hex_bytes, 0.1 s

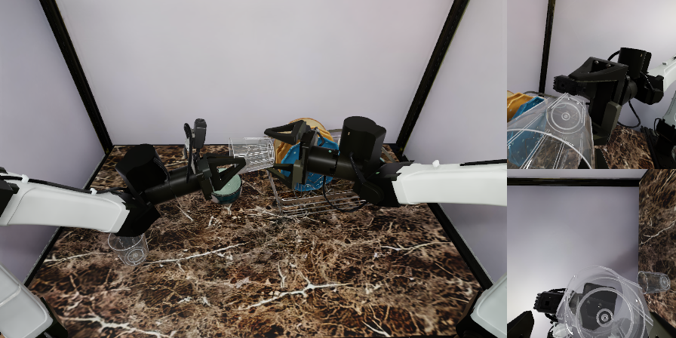R 38 373 498, -93 4 37, 4 100 -1, 92. L -28 373 455, 94 -16 30, 26 -22 -94, 5. Camera 667, 0 65 76, 100 0 0

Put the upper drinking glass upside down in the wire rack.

7FD7FF8297FF7FA7FA01081E8078047FC81380AFFF
